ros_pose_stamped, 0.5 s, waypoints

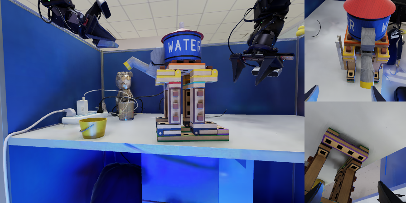R 381 -307 169, -1 42 -91, -86 -47 -21, 59. L 406 103 299, 8 -90 -42, -100 -9 0, 55. Camera -54 -23 124, 100 1 -4, 1 -100 -1
right_pose: {position: {x: 0.3807, y: -0.3067, z: 0.1692}, orientation: {x: -0.851, y: 0.478, z: 0.110, w: 0.187}}
right_gripper: {position: 0.0592}
left_pose: {position: {x: 0.4058, y: 0.1031, z: 0.2987}, orientation: {x: 0.623, y: -0.569, z: 0.396, w: 0.364}}
left_gripper: {position: 0.0550}

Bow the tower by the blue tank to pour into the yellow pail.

finished: true
